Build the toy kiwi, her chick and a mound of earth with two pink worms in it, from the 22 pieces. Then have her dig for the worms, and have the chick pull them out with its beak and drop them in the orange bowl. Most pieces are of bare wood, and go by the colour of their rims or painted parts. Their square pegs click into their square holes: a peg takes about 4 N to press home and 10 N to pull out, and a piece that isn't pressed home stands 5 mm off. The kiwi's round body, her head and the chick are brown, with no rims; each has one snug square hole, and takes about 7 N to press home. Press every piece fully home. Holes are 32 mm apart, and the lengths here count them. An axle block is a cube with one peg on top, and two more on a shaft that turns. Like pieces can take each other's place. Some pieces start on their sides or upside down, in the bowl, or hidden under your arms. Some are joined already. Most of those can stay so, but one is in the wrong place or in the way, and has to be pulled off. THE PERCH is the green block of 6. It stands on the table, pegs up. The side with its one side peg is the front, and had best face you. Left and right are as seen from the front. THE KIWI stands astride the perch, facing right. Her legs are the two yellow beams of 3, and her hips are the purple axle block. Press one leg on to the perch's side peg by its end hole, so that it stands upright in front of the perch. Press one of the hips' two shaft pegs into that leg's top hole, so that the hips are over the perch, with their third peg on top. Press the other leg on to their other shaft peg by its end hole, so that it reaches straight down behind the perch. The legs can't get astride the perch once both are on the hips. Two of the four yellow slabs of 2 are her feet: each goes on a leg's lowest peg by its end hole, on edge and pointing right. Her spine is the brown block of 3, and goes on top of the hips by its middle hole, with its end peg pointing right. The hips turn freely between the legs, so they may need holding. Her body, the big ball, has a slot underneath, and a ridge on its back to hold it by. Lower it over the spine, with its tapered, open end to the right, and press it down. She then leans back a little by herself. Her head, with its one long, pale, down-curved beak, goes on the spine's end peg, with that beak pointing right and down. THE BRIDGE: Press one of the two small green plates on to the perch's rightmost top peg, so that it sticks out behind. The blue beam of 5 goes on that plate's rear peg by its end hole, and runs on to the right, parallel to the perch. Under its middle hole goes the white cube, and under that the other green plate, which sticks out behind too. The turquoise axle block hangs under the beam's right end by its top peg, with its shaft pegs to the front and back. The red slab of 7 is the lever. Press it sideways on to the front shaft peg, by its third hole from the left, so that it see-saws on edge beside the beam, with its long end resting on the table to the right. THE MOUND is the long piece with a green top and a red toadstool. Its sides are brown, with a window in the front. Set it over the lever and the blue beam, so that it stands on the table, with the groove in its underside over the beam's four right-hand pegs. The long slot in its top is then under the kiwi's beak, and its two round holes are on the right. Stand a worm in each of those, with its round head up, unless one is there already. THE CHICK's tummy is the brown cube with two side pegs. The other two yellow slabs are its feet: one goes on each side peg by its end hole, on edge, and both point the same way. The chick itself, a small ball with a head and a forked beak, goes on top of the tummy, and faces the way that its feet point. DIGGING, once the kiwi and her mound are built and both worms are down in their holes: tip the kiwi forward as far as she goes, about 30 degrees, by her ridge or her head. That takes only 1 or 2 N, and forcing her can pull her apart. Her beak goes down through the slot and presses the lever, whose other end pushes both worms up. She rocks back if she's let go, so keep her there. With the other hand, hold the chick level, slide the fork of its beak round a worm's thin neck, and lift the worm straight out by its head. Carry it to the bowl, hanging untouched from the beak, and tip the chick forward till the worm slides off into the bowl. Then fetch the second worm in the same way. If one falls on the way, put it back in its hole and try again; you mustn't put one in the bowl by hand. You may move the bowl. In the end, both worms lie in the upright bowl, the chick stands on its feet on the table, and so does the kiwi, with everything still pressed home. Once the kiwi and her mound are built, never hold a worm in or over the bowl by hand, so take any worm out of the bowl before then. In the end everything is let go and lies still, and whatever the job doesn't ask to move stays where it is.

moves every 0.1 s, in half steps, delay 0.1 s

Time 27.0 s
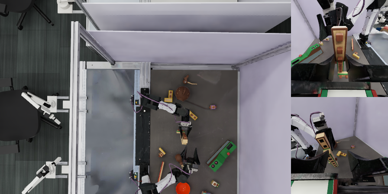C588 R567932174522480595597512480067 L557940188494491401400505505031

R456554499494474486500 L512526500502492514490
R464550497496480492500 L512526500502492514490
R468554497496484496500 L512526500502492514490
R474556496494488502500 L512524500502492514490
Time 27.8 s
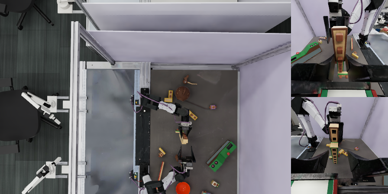C588 R560939174502480598600495497067 L557943188495492400400501505031

R488552494494496512500 L510506500500494504490
R488546496496496512500 L510506500500494504490
R490542496496498514500 L510504500
R490536496496498514500 L510504500
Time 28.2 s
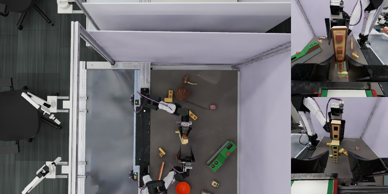C588 R559942173500481598600493499067 L558943188496492400400500504031

R492532496496500514500 L508504500
R492530496496500512500 L508502500
R494530496496500514500 L508502500
R494530496496500514500 L508502500
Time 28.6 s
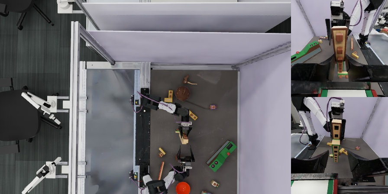C588 R559942173500481598600493499067 L558943188496492400400500504031

R494530498496500514500 L508502500
R494530498496500514500 L508502500
R494530496496500514500 L506502500
R494530498496500514500 L506502500
R494530498496500514500
R494530496496500514500
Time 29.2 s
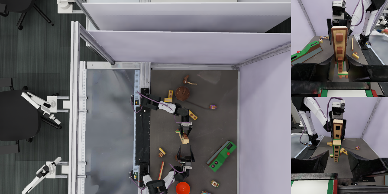C588 R559942173499481598600493499067 L558943188498492400400499502031

R494530496496500514500
R494530498496500514500
R494530498496500514500
R494530498496500514500
R494530496496500514500
R494530498496500514500
R496526498496500514500
R498522498498500512500
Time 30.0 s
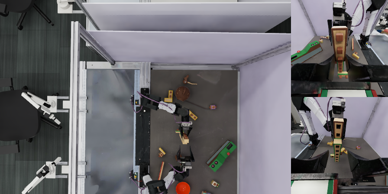C588 R558943173499481598600494499067 L559943188498492400400499502031

R498522498498500512500
R498522498498500512500
R498520498498500510500
R498520498498500510500
R498518498498500508500
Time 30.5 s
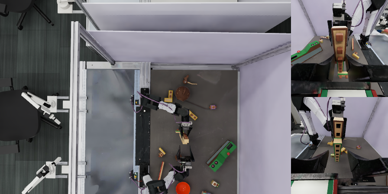C588 R558944173500482598600496500067 L559943188498492400400499502031

R498514498498500508500
R498512498498500506500
R498512498498500506500
R498510504498500508500
R498508508500500508500
R498508510500500508500
R498506514500502508500
R500504518500502510500
R500502522500502510500
R502500526500502510500
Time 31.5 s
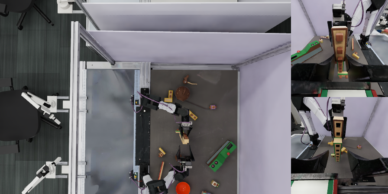C588 R558944174499482598600498500067 L559943188498492400400499502031

R504498526500504508500
R506494526502504504500
R508490526502506502500
R508486526
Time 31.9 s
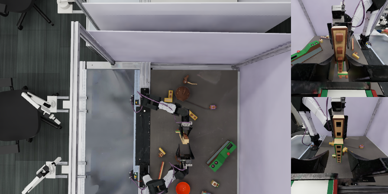C588 R557946177499482598600501501067 L559943188498492400400499502031

R511486528
R511482528
R511480528
R510478526
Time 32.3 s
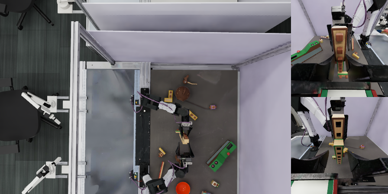C588 R557946180500482598600502500067 L559943188498492400400499502031

R508480522
R508480518
R508480512
R508480510
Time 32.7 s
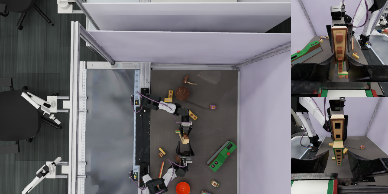C588 R558946182501482598600503500067 L559943188498492400400499502031

R506480510
R506480510
R506480510
R504480510
R504480510
R504480510
R504480510
R504480510
R504480508
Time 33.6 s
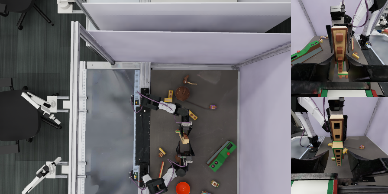C588 R558946182501482598600503499067 L559943188498492400400499502031

R502484504
R500486500
R500490498
R498492498
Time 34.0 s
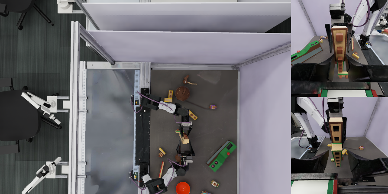C588 R559945183502482598600502498067 L559943188498492400400499502031

R498492498
R498490498
R498490498
R498490498
R498490498
R498490498
R498492498
R500494500
hold
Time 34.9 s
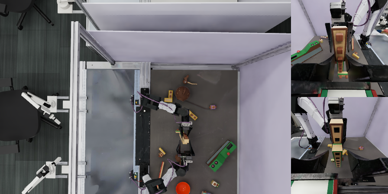C588 R558944183502482598600501498067 L559943188498492400400499502031

R500500500500500500460
R500500500500500500460
R500502500500500500460
R502502500500500500469
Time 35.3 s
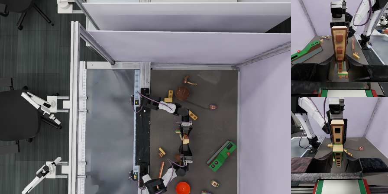C588 R558943183502482598600501499031 L559943188499492400400499501031

R502502500500500500470
R502502500500500500470
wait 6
R506496494500502500490 L500502504
R510492490502504498490 L504504508500500500490
R512496486502506500490 L506500512500498498490
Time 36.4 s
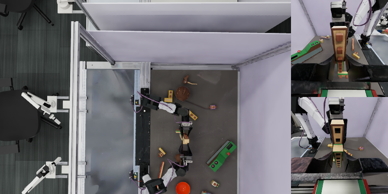C588 R558943183502482598600501499031 L559943188499492400400499501031

R512500486 L508498514500496498490
R514502482500506500490 L512496518500494496490
R516504480500506502490 L514494520498494496490
R516506478498506502490 L514492522498492494490
R518506476498508502490 L516490524498492494490
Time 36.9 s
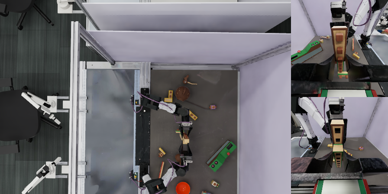C588 R558943183502482598600501499031 L559943188499491400400499501031

R519510474498508504490 L518488526498492492490
R519512472498508504490 L521488528498490492490
R519510472498508504490 L521488528498490492490
R519510472498508504490 L521488528498490492490
R519510472498508504490 L521488528498490492490
R519510472498508504490 L519488528498490492490
R519510472498508504490 L519488528498490492490
R519510472498508504490 L521488528498490492490
R519512472498508504490 L521488528498490492490
R519512472498508504490 L521488528498490492490
R519512472498508504490 L521488528498490492490
R519512472498508504490 L519488528498490492490
R519510472498508504490 L521488528498490492490
R519512472498508504490 L521488528498490492490
R519510472498508504490 L521488528498490492490
R519512472498508504490 L519488528498490492490
R521512466498510504490 L525486534498488492490
R525512460498510502490 L529486539498486492490
R525512460498510502490 L531486541498486492490
R525514456496510504490 L531484541498484490490
R519516464496508504490 L523484532498488492490
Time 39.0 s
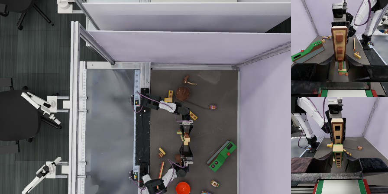C588 R561943180505482598600501495031 L562943192503491400400501497031

R498516486496500506490 L502484508498496492490
R488518496496496508490 L496482502498500490490
R488514496498496504490 L496488500498500496490
R488508496498498498490 L496492500500498502490
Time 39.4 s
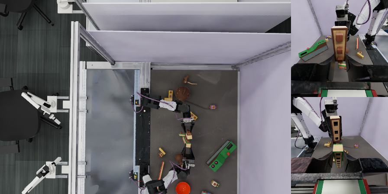C588 R564944177509482598600502491031 L565942195506490401400503493031

R488508496498498500490 L496492500500500500490
R488512496498496502490 L496492500500500498490
R488512496 L496490500
R488512496 L496490500
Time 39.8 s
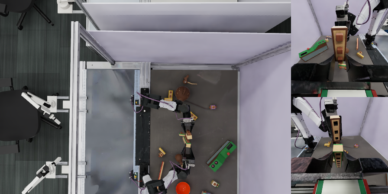C588 R564944177509482598600502491031 L565942195506490401400503493031

R490510496 L496490500
R490510496 L496490500
R490510496 L496490500
R490510496 L496490500
R492510496 L496490500
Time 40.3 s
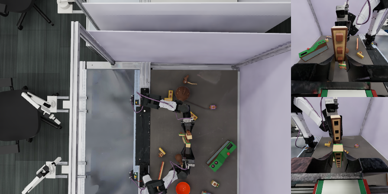C588 R564944177508483598600502492031 L565942195506490401400503493031

R492510498 L494490498
R490510498 L494490498
R490510498 L496490500
R492510496 L496490500
R492510496 L496490500
R492510496 L496490500
R492510498 L496490500
R492510498 L496490500
R492508498 L496490500
R492508498 L496490502
R492508498 L496490502
R492508498 L496490500
R492510496 L496492500
R494508496 L496492500
R494506498 L498492500
R496502500 L498492500
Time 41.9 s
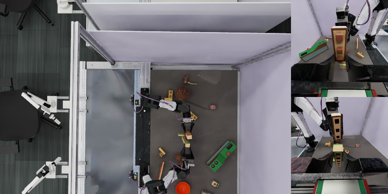C588 R563945177507483598600502493031 L564942195506490401400503493031

R496502500 L498492500
L498492500
R500502496 L498492500
R500502494500502502490 L500492500500498500490
R510500482500506502490 L508494502498496506490
R517500470500510502490 L516494502498494510490
R535494445500518500490 L528496501498490518490
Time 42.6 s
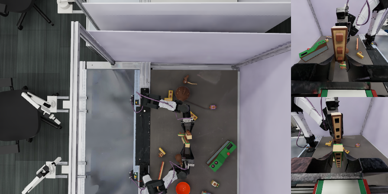C588 R564945176508483598600503492031 L564942195506490401400503493031

R545490427500524500490 L540498501498486526490
R539486431500522500490 L542502499499484530490
R535482429502522500490 L548510501499482536490
R531480427502522500490 L552518503499480540490
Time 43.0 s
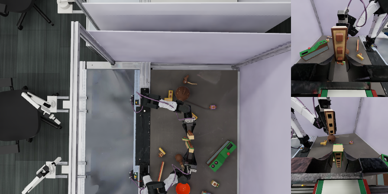C588 R570945166519484597598503481031 L567939194510490401401498490031

R534484419500524502490 L556522505499478544490
R523486440500518500490 L548524505499482536490
R519484440500518500490 L548526507499482538490
R517486436500518502490 L550526509499482538490
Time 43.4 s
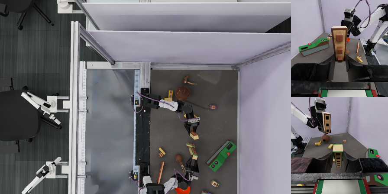C588 R576943155531483594595502469031 L572940194518492402403484483031

R522488420500524502490 L556524509499480540490
R519490434500520504490 L546520507499482532490
R515490434502520504490 L546524509501482534490
R513490434502520504490 L546526509501482534490
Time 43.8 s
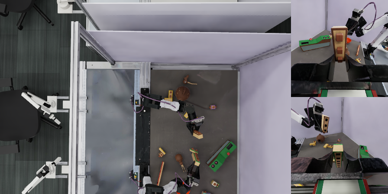C588 R580941143541483589591501458031 L578941195526495404407471476031

R516490418502524504490 L552526511499480538490
R513490432500520502490 L544526509499482532490
R509488432500520502490 L546532511499480536490
R505488432500520504490 L550532513499478540490
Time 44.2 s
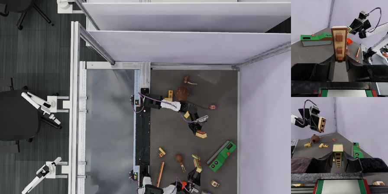C588 R583941133551483585586501449031 L582942196533498406413461470031

R503490436502518504490 L548526513499480536490
R503492436502518504490 L554530517499476540490
R501496450502514504490 L556536521499474546490
R497498470502510504490 L562542523499470550490
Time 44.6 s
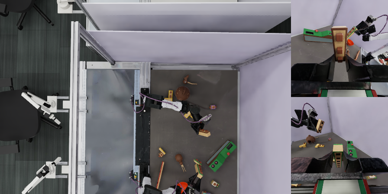C588 R584939123558483579581501441031 L588944197541503409422449463031

R496496482502506502490 L564546525499468554490
R496496494 L561550527499468554490
R496494496 L557552529499466554490
R498494496 L553552531501466554490
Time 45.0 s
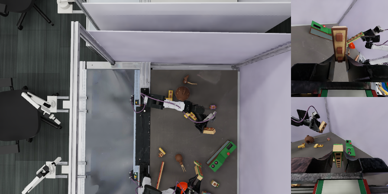C588 R584939121560483578579502439031 L596948200552514415441434453031

R498494496 L551552533501466554490
R498494496 L547550533501466552490
R498494496 L541550533501468548490
R498494496 L533548529501472540490
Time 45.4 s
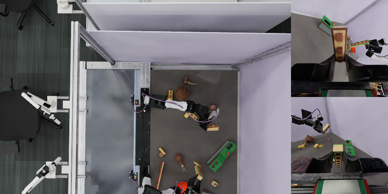C588 R584939121560483578579502439031 L603953204560529426468423444031

R498496496 L526542525501476534490
R498496496 L522536522501480528490
L522530520500482524490
L520528518498484522490
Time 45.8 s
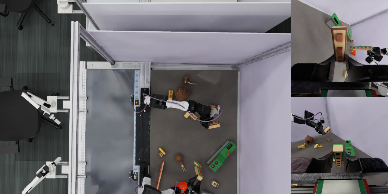C588 R583938120560482578579502439031 L605957207563538432484421441031

L518524516498486518490
L518524516498486518490
L518524516500486516490
L518518514500490512490
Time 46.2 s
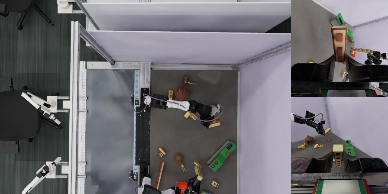C588 R583939120560483578579502439031 L606960209563544436494420440031

L516516510498494508490
L514512508498496506490
L512512506
L512510504
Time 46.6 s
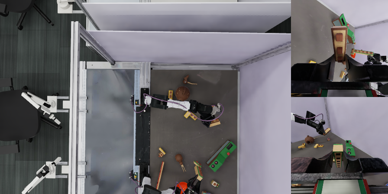C588 R583939120561483578579502439031 L606961210563546438497421439031

L512508504
L512506502
L512506502
L512506504
L512506502
L512506502
L512506504
L512506502
L512506502
L512506502
L512506502
L512506502
L510506502
L508502502
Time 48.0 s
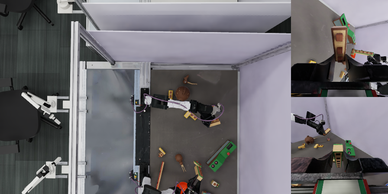C588 R584939120561483577579503439031 L607962210563547438499421439031

L506498502
L504494500
L504492500
L504494500
L504494500
L504494500
L506498504500498500490
L508502508500494504490
L512516518502486516490
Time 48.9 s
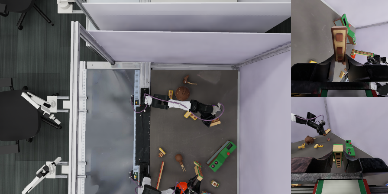C588 R584939120561483577579503439031 L607962210563547438500420440031

L514530526502478526490
L513548536505470536490
L509560542507466542490
L503566546509464546490
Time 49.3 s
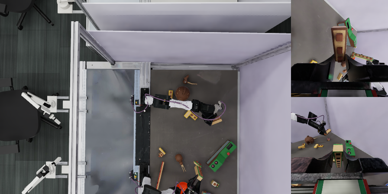C588 R584939120561483577579503439031 L610964213564553445513421439031

L501568548509462546490
L495566550511462546490
L491568552511462546490
L487566554513462546490
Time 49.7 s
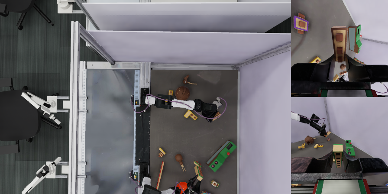C588 R584939120561483577579503439031 L612972220561567458537429441031

L483566556515460546490
L477566558517460546490
L471564559517460546490
L465564561519460546490
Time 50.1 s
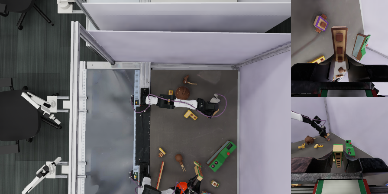C588 R584939120561483577579503439031 L612980227554580472559441445031

L461562565519460546490
L457560567521460546490
L453558567523460546490
L447554569527462545490
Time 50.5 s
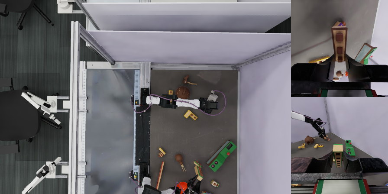C588 R584939120561483577579503439031 L610987235541591489579459455031

L441552569527462545490
L435546569529464543490
L435540567529466541490
L439534557525472538490
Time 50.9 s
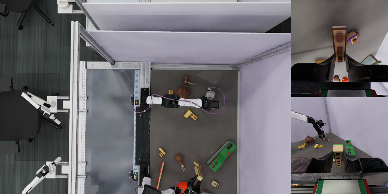C588 R584939120561483577579503439031 L606992242529596502590474464031

L445526551523476534490
L447522543521480530490
L449520541521482528490
L451518537518486526490
